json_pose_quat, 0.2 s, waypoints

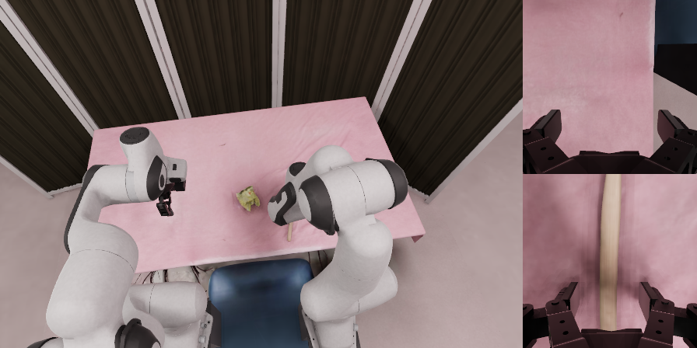R 378 -171 19, 0 0 -100, -28 -96 0, 53. L 322 250 295, -4 0 -100, -100 -1 4, 85. Camera -150 -31 1195, 52 -2 -85, -7 -100 -2
{"right": {"position": [0.378, -0.171, 0.019], "rotation": [0.000, 0.990, -0.143, -0.001], "gripper": 0.053}, "left": {"position": [0.322, 0.250, 0.295], "rotation": [0.013, 0.709, -0.705, -0.013], "gripper": 0.085}}

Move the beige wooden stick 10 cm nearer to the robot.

{"right": {"position": [0.377, -0.170, 0.061], "gripper": 0.085}}
